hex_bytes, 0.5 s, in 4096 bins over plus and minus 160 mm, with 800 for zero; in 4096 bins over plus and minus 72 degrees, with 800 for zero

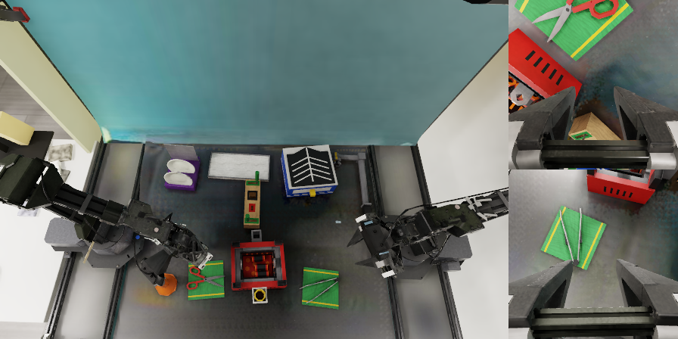R 270 821 158, -55 82 -19, -30 1 95, 41. L -158 929 186, 25 97 -2, -74 21 63, 38. Camera 1034, 1 90 44, 100 -1 0

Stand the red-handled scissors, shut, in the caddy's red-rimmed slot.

8007FC8038008008004F49847249807BF85DB5264B
